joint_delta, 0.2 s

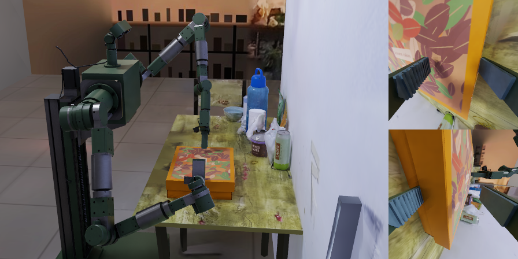R joints -81 57 97 -108 103 99 -154, 381 -254 79, -3 92 -40, -1 40 92, 86. L joints -43 77 65 -128 -36 -5 25, 368 97 66, 2 -50 -86, -3 86 -50, 75. Camera 516 -1777 835, -10 93 -34, 99 10 0

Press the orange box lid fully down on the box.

R488505498513495497477499 L500500500500500500500495
